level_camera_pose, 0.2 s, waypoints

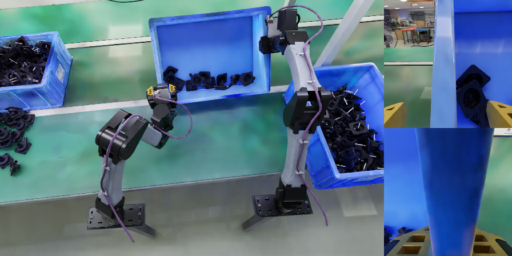R 292 707 777, -12 71 70, 99 1 16, 16. L -147 784 620, -16 -6 99, 99 1 16, 67. Camera 938, -2 88 48, 100 2 0
R573677444488571570599501516016 L463696405484494599599501516067

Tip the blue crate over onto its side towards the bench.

R573676440487571569599501517000 L463688405486506599599503514070
